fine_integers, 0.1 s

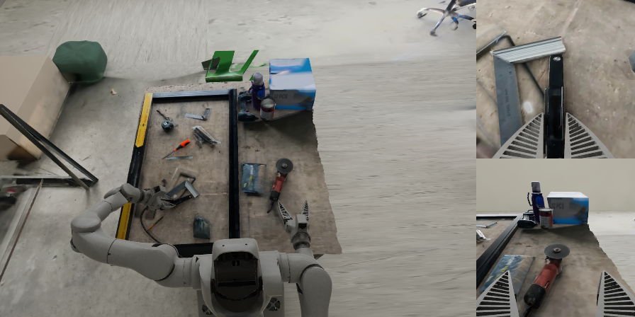R 337 -274 212, 93 -3 -37, -3 -100 0, 119. L 439 363 23, 18 -43 -88, -93 -38 0, 26. Camera -116 -16 1417, 51 0 -86, -4 -100 -2
33663,-27378,21158,25817,-421,17522,11898,43874,36297,2294,23364,-15682,5828,2618

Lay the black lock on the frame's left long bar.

33663,-27378,21158,25817,-421,17522,11898,43875,36297,2294,23356,-15678,5817,2036
